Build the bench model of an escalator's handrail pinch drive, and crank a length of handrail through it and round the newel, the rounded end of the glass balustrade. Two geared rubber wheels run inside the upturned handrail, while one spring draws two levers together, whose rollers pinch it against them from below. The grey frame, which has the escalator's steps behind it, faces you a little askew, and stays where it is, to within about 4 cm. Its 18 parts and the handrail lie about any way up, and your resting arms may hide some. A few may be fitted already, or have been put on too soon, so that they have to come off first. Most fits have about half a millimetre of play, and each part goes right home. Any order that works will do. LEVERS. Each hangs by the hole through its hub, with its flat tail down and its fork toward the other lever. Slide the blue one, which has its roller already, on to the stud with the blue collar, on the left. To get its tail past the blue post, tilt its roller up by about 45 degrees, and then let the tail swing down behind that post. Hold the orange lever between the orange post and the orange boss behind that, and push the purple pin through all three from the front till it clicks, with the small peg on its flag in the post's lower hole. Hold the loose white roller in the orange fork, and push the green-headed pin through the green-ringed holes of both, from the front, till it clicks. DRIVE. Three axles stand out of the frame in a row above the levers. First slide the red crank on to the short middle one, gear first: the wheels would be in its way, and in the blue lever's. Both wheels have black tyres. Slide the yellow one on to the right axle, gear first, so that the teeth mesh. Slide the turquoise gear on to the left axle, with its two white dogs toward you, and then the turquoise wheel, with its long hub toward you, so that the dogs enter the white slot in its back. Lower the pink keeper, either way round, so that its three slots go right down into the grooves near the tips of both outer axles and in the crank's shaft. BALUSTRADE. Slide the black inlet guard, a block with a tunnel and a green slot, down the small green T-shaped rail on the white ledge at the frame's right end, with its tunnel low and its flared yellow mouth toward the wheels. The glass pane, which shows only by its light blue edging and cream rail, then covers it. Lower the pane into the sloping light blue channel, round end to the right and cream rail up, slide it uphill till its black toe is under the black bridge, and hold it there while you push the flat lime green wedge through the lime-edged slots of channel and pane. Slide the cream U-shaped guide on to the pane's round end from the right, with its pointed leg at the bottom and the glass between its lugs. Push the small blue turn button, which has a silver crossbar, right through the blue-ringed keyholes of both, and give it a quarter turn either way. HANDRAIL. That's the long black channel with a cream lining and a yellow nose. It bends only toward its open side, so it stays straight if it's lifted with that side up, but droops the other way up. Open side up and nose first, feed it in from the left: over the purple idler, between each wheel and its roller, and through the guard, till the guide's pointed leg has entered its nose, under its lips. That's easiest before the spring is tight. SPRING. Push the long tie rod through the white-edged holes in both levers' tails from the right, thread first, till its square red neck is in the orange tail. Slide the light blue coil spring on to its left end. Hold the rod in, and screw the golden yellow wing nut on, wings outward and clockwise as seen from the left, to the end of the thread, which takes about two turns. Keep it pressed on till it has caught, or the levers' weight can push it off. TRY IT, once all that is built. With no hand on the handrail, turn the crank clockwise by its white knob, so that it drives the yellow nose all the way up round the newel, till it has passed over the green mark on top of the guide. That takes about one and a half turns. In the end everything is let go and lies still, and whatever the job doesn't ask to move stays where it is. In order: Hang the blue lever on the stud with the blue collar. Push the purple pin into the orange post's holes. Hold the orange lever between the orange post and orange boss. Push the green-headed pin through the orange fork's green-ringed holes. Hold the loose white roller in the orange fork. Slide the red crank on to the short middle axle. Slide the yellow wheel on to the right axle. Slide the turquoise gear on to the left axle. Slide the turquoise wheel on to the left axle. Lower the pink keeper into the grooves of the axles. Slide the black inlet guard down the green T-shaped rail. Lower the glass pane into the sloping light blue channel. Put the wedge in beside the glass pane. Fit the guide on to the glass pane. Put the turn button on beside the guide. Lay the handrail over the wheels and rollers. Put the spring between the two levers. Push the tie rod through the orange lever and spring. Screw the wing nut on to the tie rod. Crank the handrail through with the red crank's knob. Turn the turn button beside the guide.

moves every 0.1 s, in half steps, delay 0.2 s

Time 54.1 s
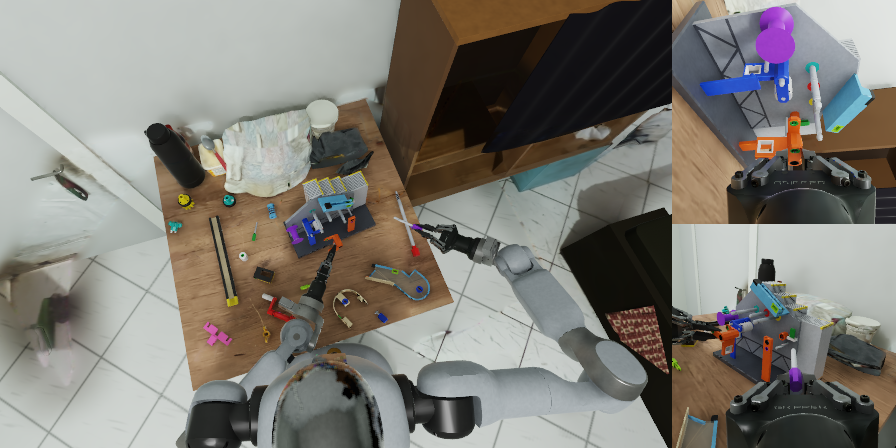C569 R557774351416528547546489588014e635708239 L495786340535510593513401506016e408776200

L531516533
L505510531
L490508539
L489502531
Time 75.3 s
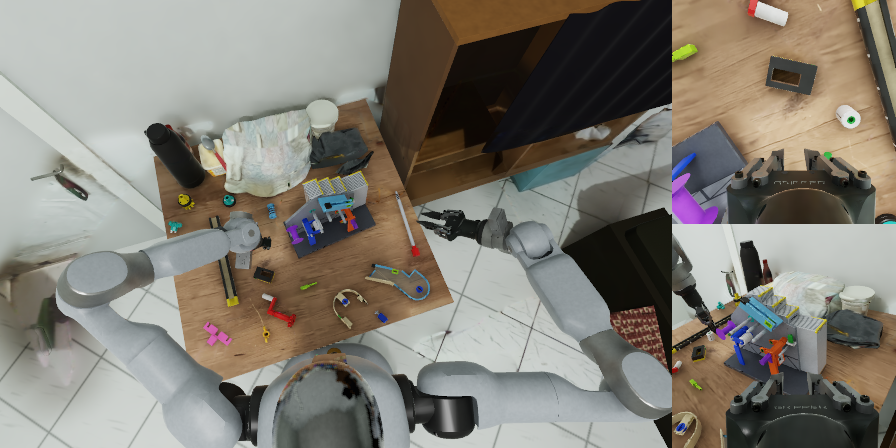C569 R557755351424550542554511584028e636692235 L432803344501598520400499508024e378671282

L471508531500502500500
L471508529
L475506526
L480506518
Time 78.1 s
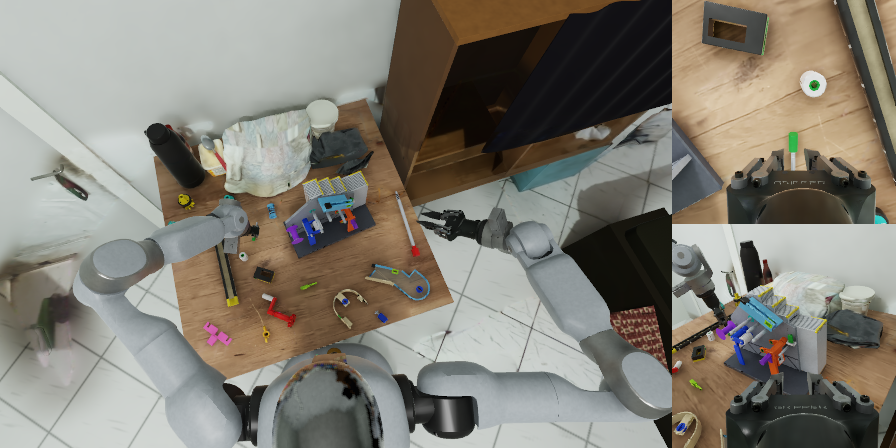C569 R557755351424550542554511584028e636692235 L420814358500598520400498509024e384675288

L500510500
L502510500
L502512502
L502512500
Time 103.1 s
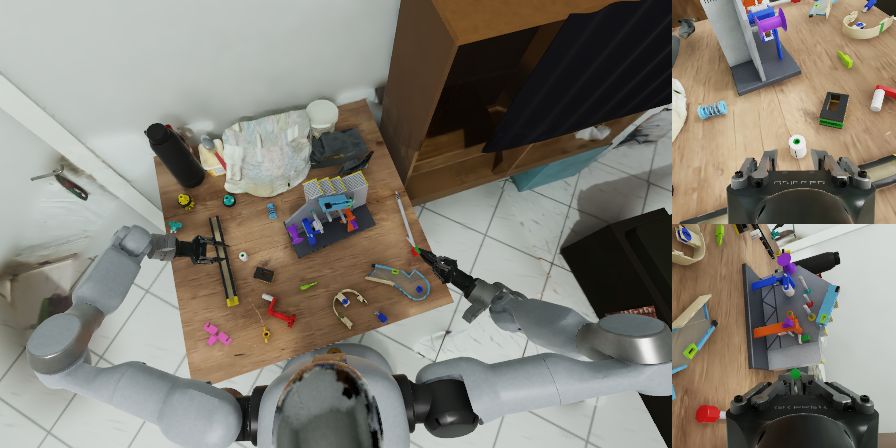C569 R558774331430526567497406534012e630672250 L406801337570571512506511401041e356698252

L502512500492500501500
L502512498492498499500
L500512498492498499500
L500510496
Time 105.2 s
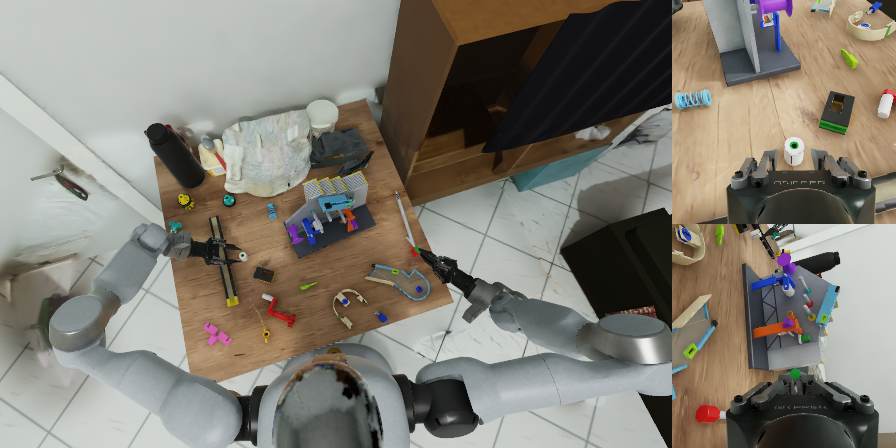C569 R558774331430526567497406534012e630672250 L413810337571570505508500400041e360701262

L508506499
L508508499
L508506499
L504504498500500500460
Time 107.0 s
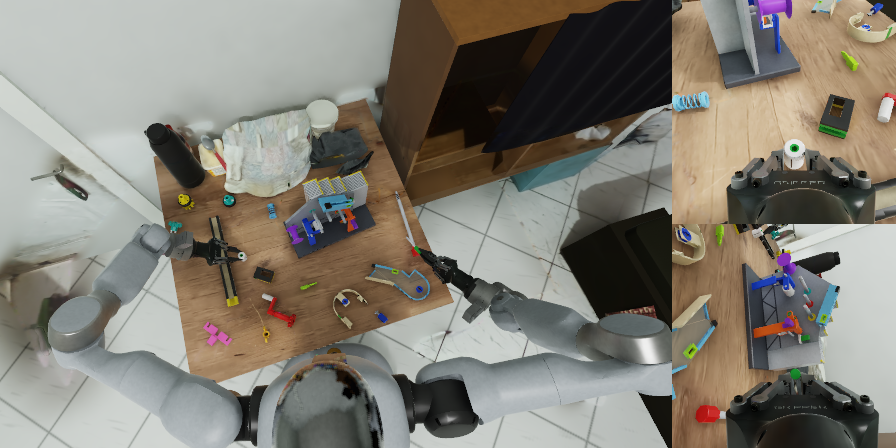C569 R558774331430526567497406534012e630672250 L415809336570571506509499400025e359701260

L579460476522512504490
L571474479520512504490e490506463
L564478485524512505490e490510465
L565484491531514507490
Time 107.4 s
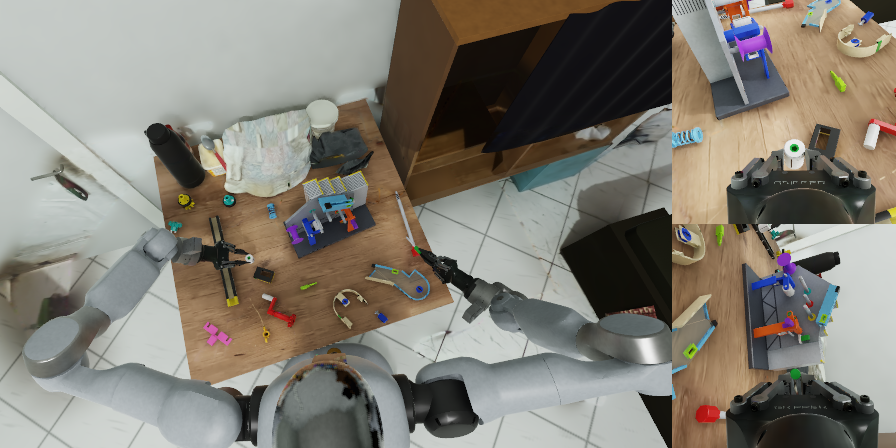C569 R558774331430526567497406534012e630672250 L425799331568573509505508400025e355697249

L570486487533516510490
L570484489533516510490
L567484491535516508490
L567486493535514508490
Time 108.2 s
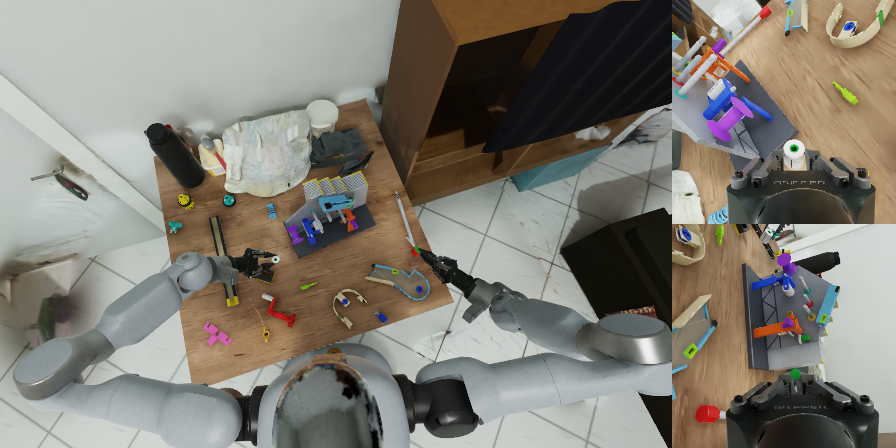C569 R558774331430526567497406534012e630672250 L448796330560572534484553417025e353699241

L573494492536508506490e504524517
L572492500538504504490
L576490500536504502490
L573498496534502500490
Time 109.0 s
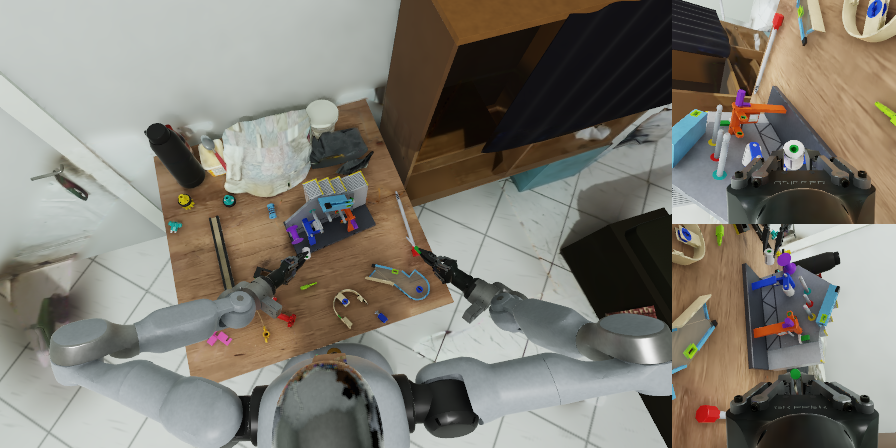C569 R558774331430526567497406534012e630672250 L476793334557545569477589461025e359712256

L560500521533488489490e546622517
L558496526532486487490
L549496535530482485490
L536500540526478481490e573666397
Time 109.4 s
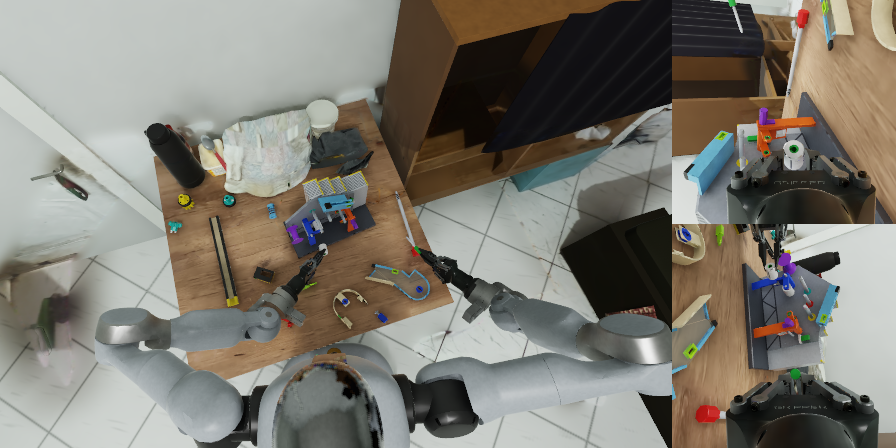C569 R558774331430526567497406534012e630672250 L488791336555525579484597481025e367730261

L522496557520482484490
L509494567513486489490
L503486563511490491490e544546487
L499496548504484496490e547550473
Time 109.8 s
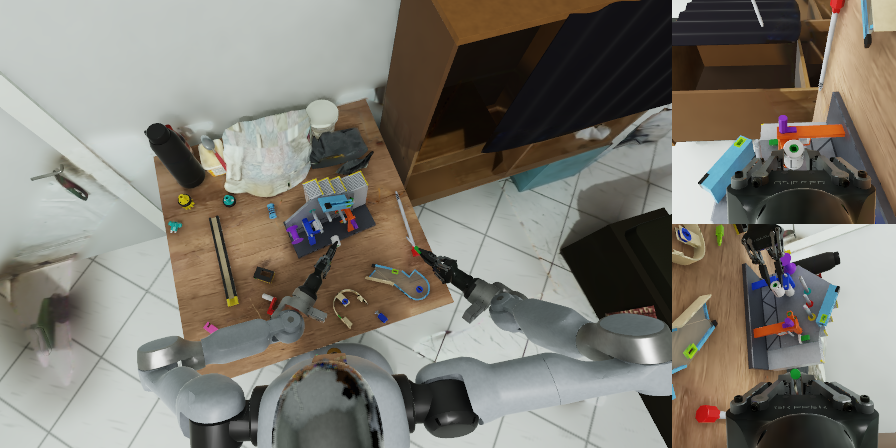C569 R558774331430526567497406534012e630672250 L496789344548504588497600497025e379758247

L485506543500478500490
L488500537500480498490
L489502523498488498490
L490504517498490500490
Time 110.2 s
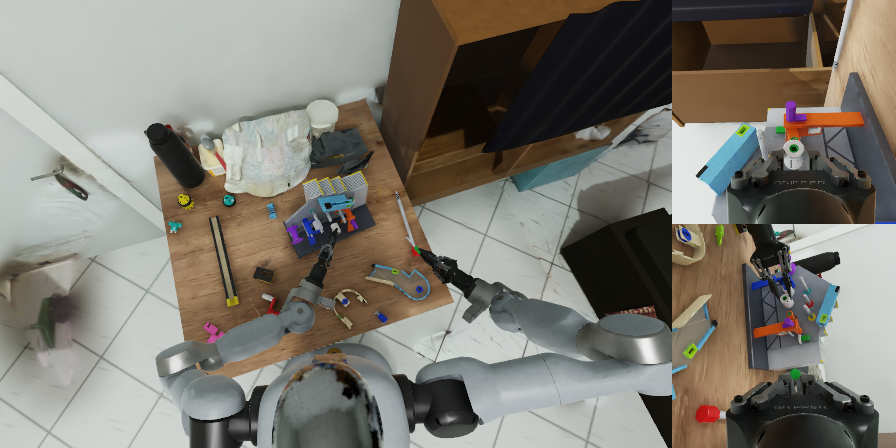C569 R558774331430526567497406534012e630672250 L496788354538499593499600501025e388767244

L490498519500490500490e536528468
L494500519500490498490
L492502517500490500490
L492502515500492500490e533522475
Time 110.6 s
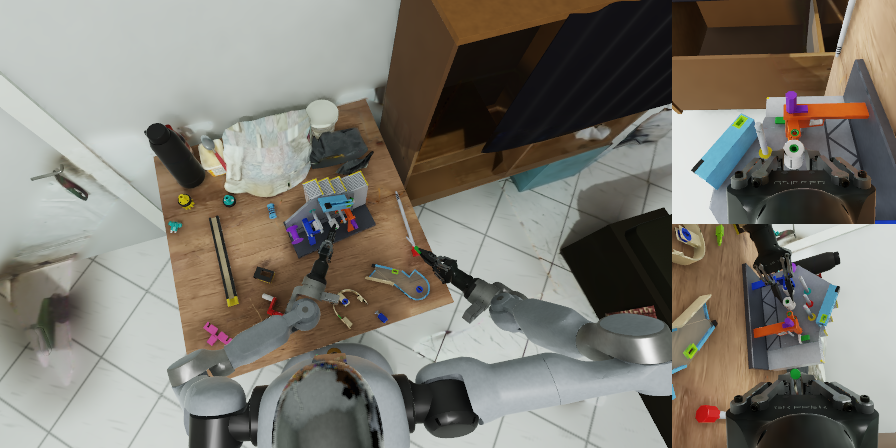C569 R558774331430526567497406534012e630672250 L495788357531500595500600500025e395773238

L495502513498492498490
L492504515498492500490
L495498513500494500490e533518475
L495498510e527514475
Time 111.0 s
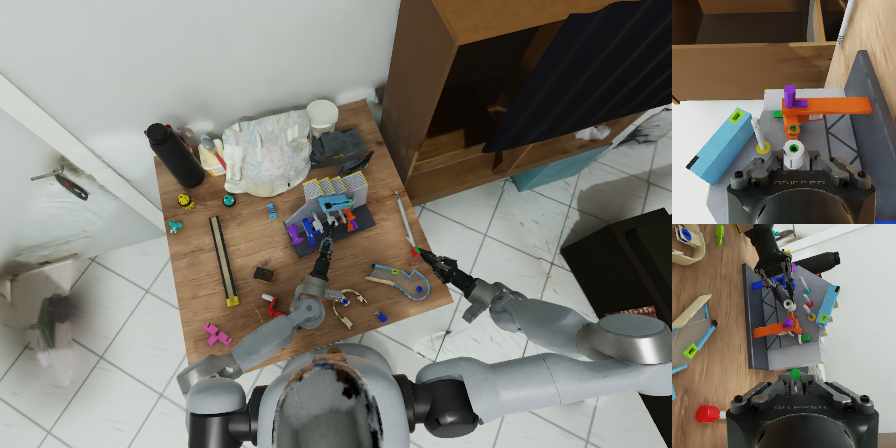C569 R558774331430526567497406534012e630672250 L494788360526500597500600500025e401776234

L496504504
L498502504
hold
hold
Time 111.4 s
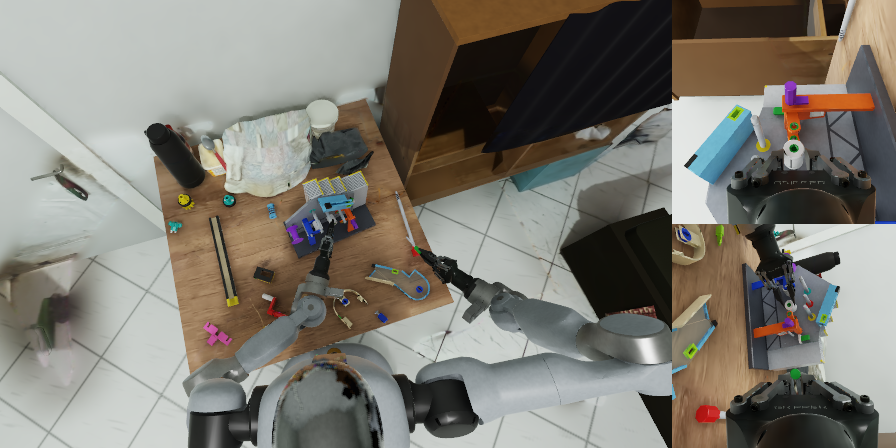C569 R558774331430526567497406534012e630672250 L493788361524500597500600500025e405778231

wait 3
L504500502500498500490
L508500503500496502490
L510500503e539516476
L512502501502496500490e546520465
L502508498
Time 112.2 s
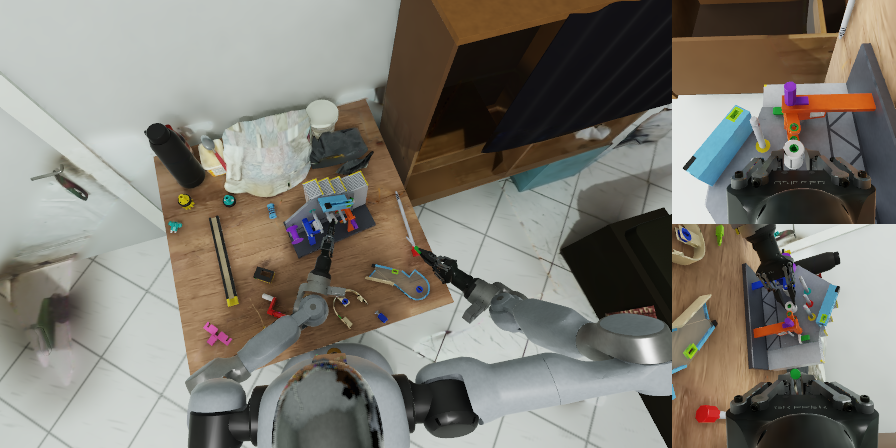C569 R558774331430526567497406534012e630672250 L494787362522500597499600501025e407779231

L502504496
L504500500500506502490e517506470
L508500501500512500490e514504467
L504502502498516498490
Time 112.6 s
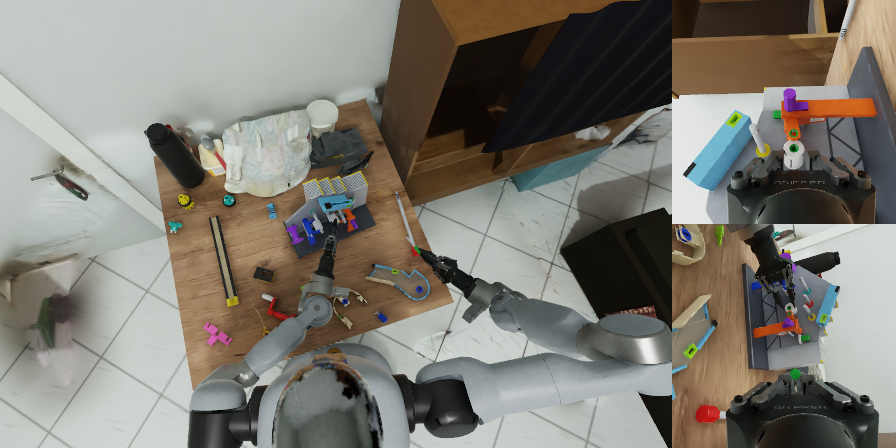C569 R558774331430526567497406534012e630672250 L496788362521499598499600501025e412781227

L506502503500518500490
L510498505500516500490e488496499
L511498507500512500490e500500498
L508500505
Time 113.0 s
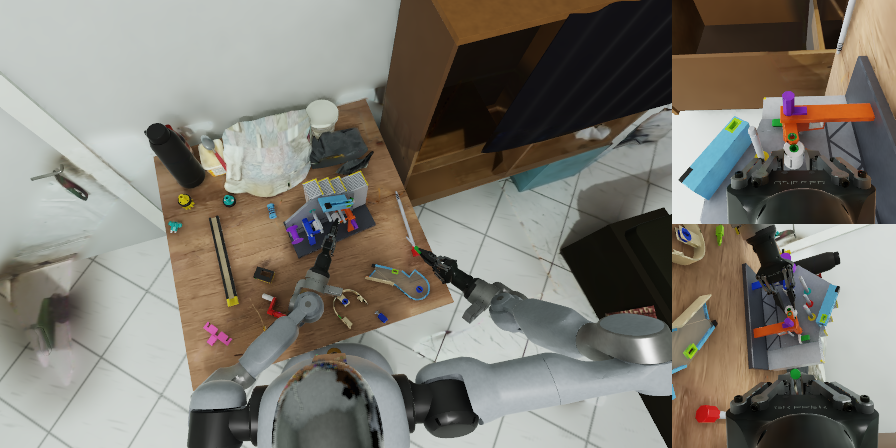C569 R558774331430526567497406534012e630672250 L497788363532499595499600501025e411781224

L506502505
L508500505
L510498503
L506500501
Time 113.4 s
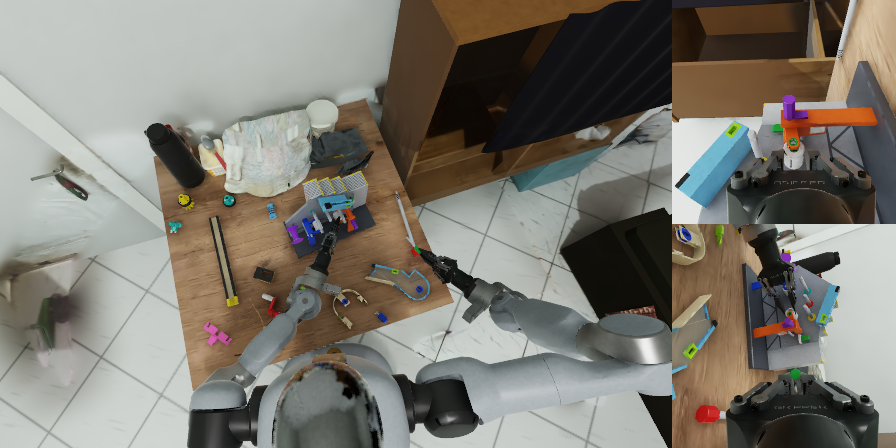C569 R558774331430526567497406534012e630672250 L499788364536499593499600501025e411781225

hold
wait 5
R472488503510504501490
R445478504518506500490
R423468502520504504490
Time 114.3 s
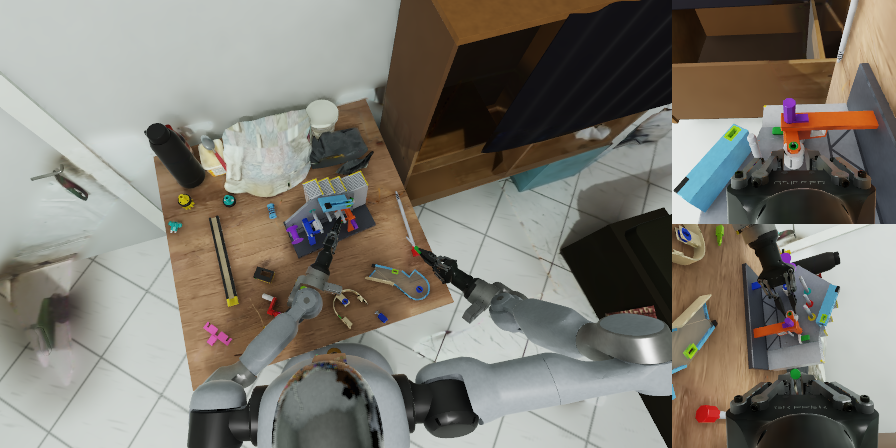C569 R557774332432525568496405532012e630673249 L500788364536499593499600501025e412781225

R452478501512502503490
R451494503508502503490
R437508507510502501490
R423506508514504503490
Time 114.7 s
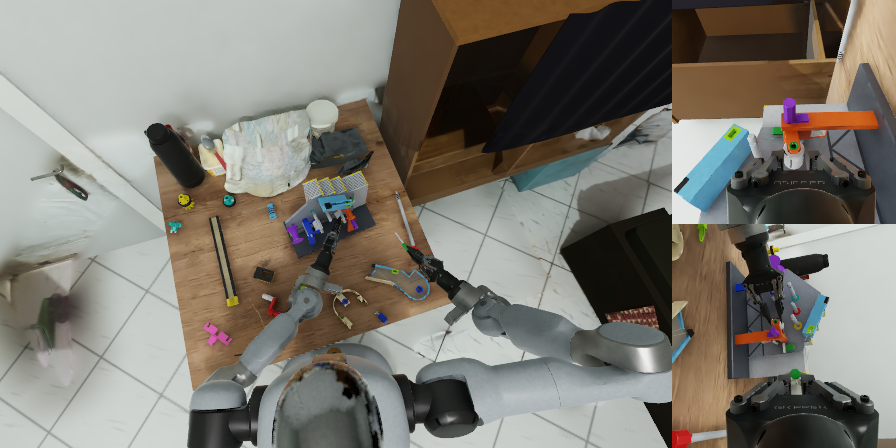C569 R547770333433518572498403523012e633681246 L500788364536499593499600501025e412781225

R449500507510504505490
R451504509510504505490
R440516512512504501490
R434516517512506505490
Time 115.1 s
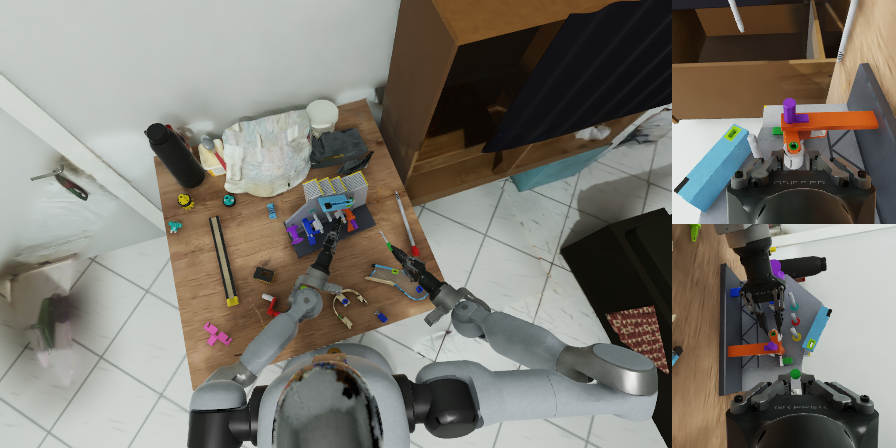C569 R535772333434513574498401515012e635701236 L500788364536499593499600501025e412781225

R456508513508504505490
R458516516508504503490
R446528516510504499490
R440532518508504503490
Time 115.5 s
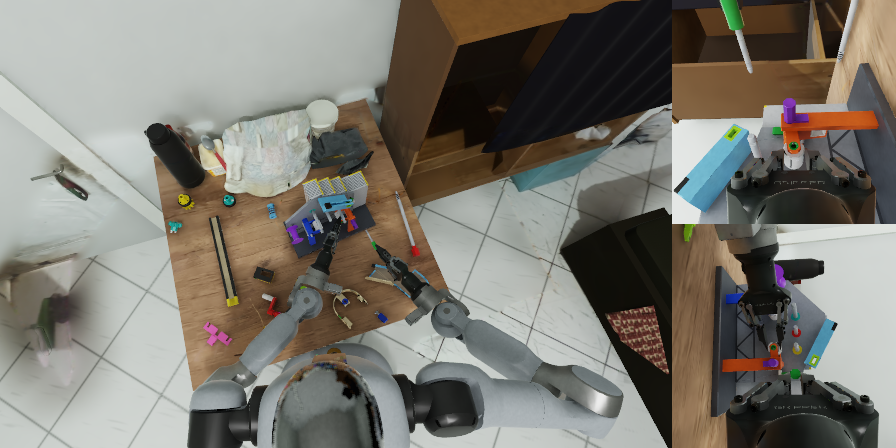C569 R524776336435507576499400508012e631726226 L500788364536499593499600501025e412781225

R456520513506502503490
R470520517e464558494
R474522519502502500490e466552496
R480518522
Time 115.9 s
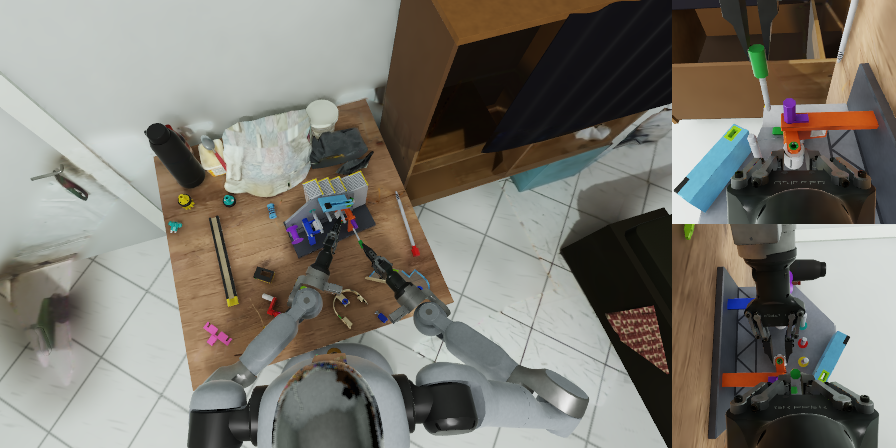C569 R514781338436503577499400503012e623743224 L500788364536499593499600501025e412781225

R482516516502502502490
R485512512
R485512508502500500490
R489508509
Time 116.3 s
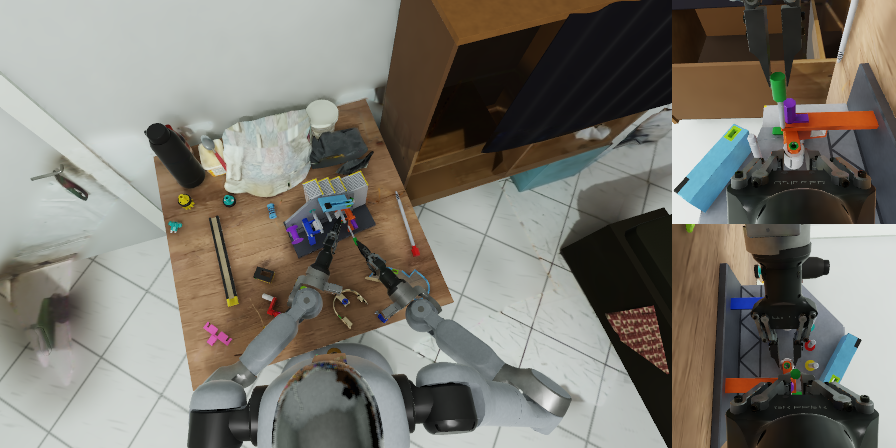C569 R511785342437502578500400502012e618750224 L500788364536499593499600501025e412781225

R489508507
R489506505
R489506505
R491508505
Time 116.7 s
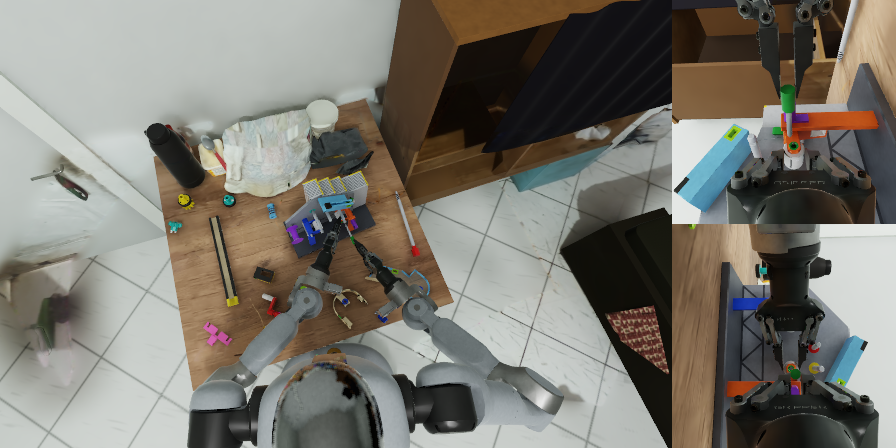C569 R509786344437501578499400501012e616754225 L500788364536499593499600501025e412781225

R494506503
R496502502
hold
hold
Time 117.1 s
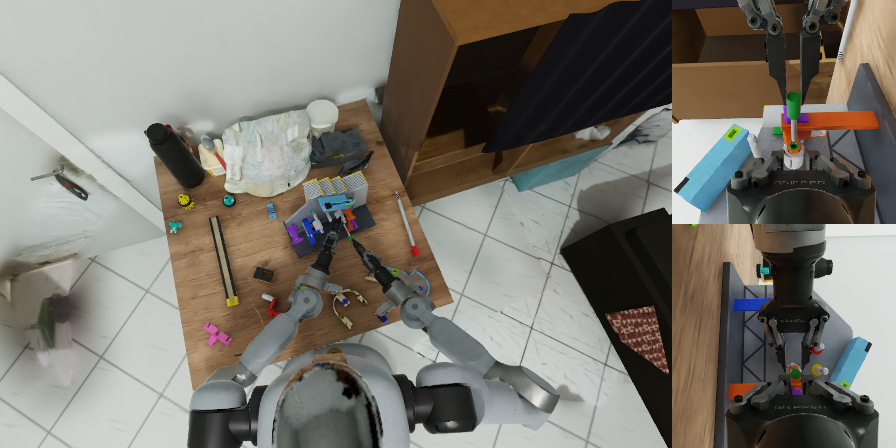C569 R507787344437501578499400501012e615755226 L500788364536499593499600501025e412781225

hold
R496500502502500502490
R496500504502500504490
R495500508
R495498512
R495498513
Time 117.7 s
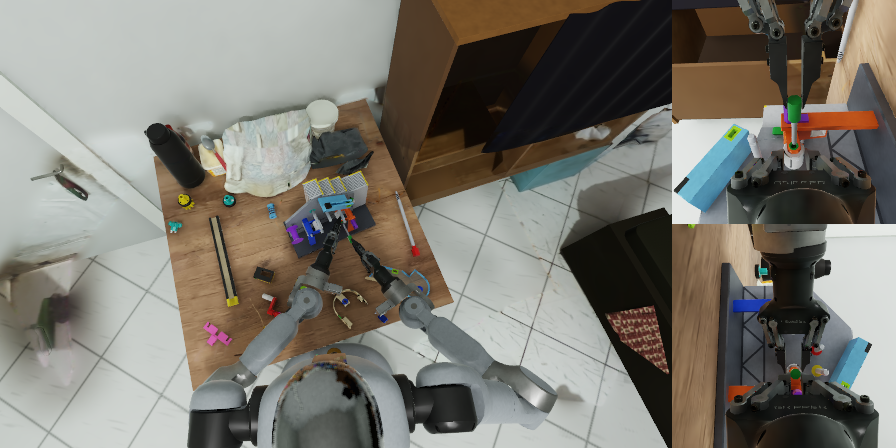C569 R507787345437500578501400501012e614756226 L500788364536499593499600501025e412781225

R495500513
R497502508
R497500508
R495500510
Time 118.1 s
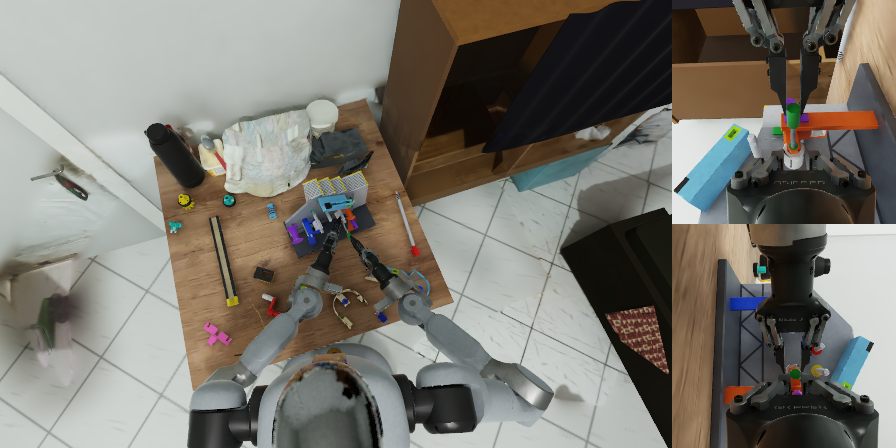C569 R506787347437500578501400500012e613758227 L500788364536499593499600501025e412781225

R497500510
R498500504
hold
hold
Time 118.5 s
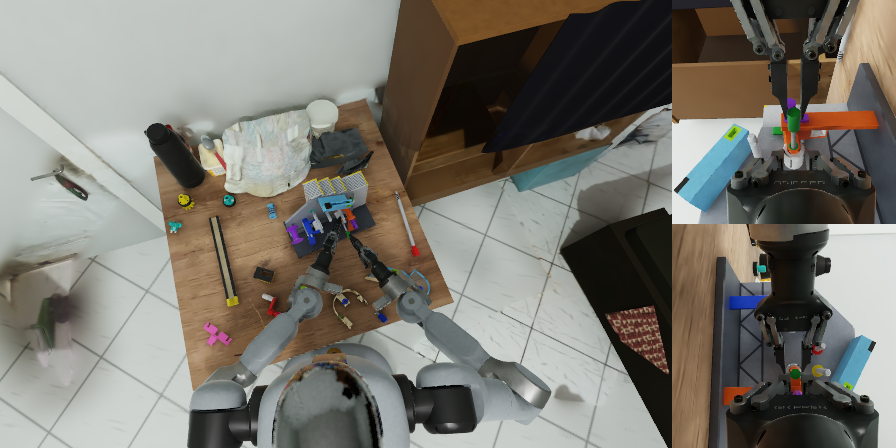C569 R505787349437500578501400500012e612759229 L500788364536499593499600501025e412781225

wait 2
R495500513
R489500525500500502490
R492498521
R494500517
R492500517
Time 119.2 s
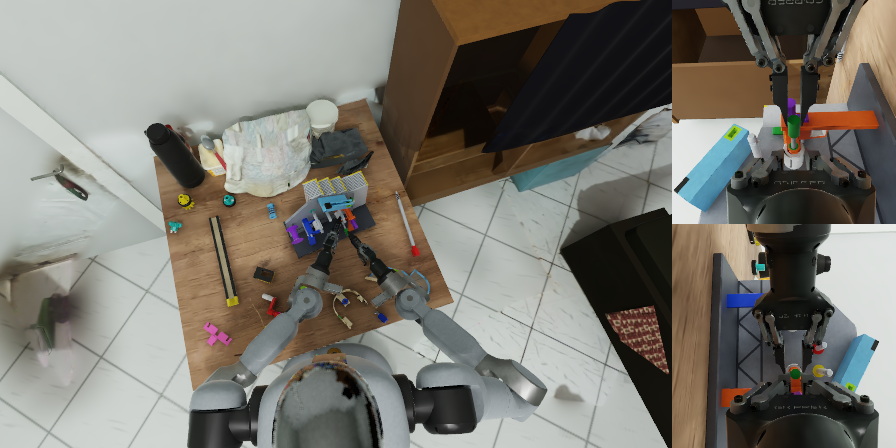C569 R504787351437499578502400501012e610760230 L500788364536499593499600501025e412781225

R492500517500500502490
R495500513
R497500512
R497500510
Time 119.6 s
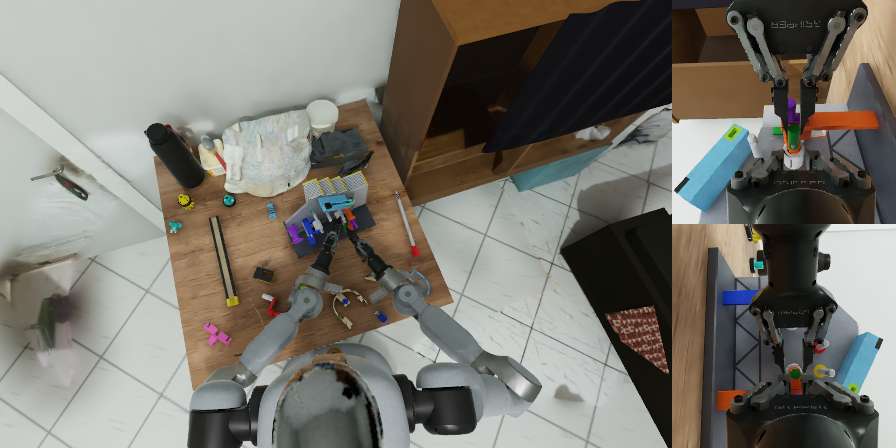C569 R502787355437499578502400501012e608762232 L500788364536499593499600501025e412781225

R497500510
R497500508
R497500508
R497500510
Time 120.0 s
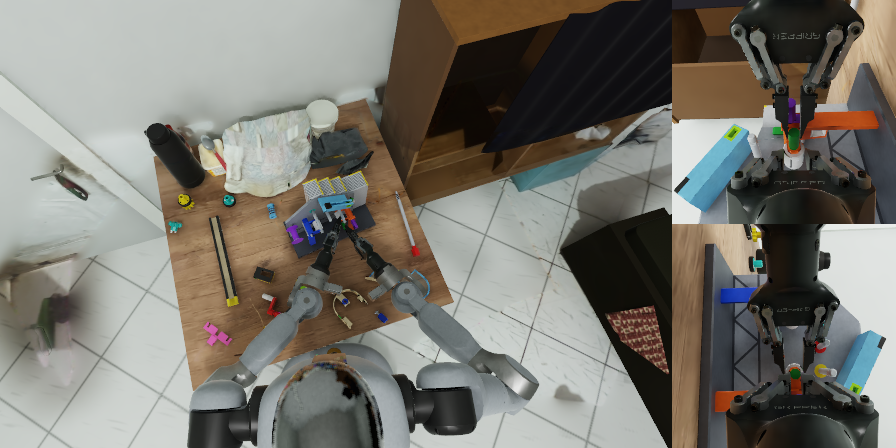C569 R502787356437499578503400501012e607763233 L500788364536499593499600501025e412781225

R497500506
R498498504
R500498504
R500498504
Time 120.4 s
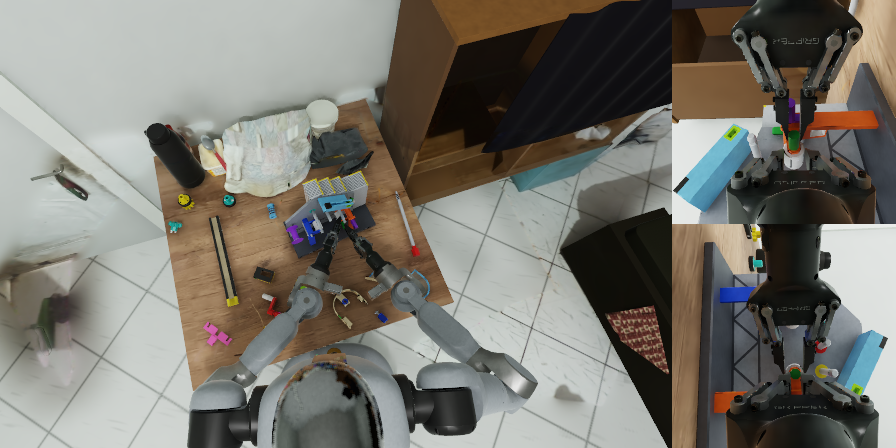C569 R501787357437499578503400501012e607764234 L500788364536499593499600501025e412781225

R500498504
R500498504
R500498504
R500498504
R500498504
R500498504
R500498504
R500498504
R500498504
R500498504500500500515 L500500500500500500515
R500498504500500500515 L500500500500500500515
R500498504500500500513 L500500500500500500513
L500500500500500500505
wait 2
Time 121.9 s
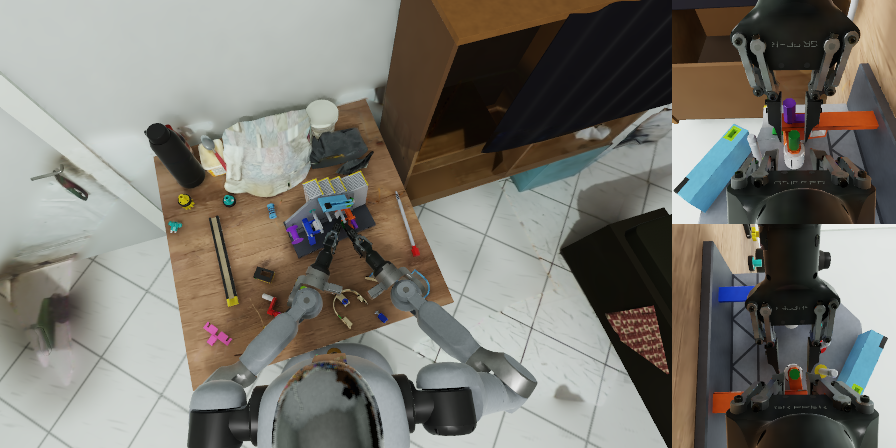C569 R501787358437499578503400501025e607764234 L500788364536499593499600501038e412781225

hold
R507500489 L495500489
R516502478 L490500479
R533502457 L481502454
R544502446 L475500437
R535502453 L479500448
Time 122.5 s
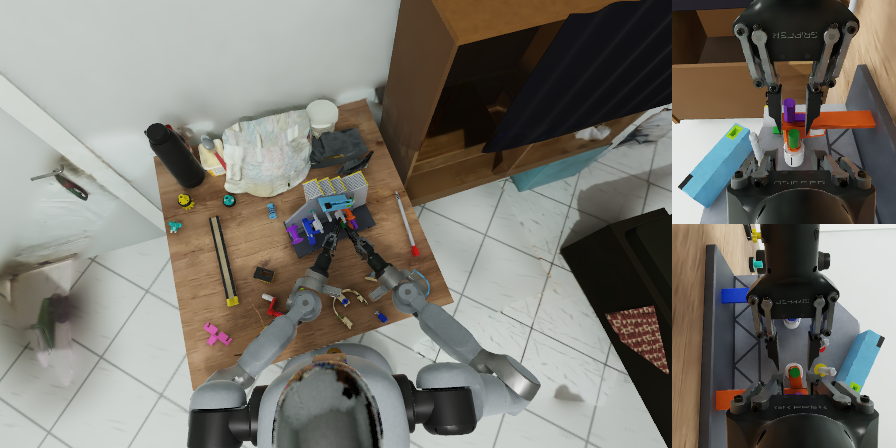C569 R503787355437499578503400501026e609762232 L498788361536499593499600501039e410781222

R543498472494498497500 L468496456496502500494e475484447
R556490484490494495500 L452496457494506499494e458474445
R566488489491492491500 L438498455492506499500
R567486495489492491500 L446496464486510499500
